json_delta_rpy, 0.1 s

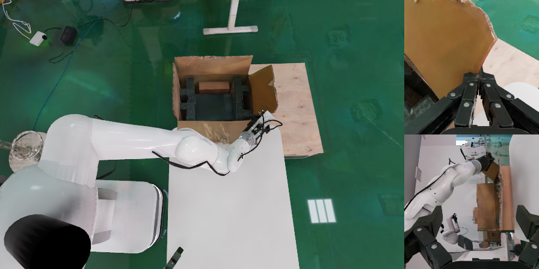R 249 -91 225, 57 82 0, 0 0 -100, 94. L 624 507 104, 53 69 -50, 75 -65 -10, 0. Camera 320 61 1122, -1 31 -95, 100 4 0

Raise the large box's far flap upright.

{"left": {"position": {"x": -9.1, "y": -1.2, "z": 6.0}, "rotation": {"roll": 0.9, "pitch": 0.3, "yaw": 1.2}}}
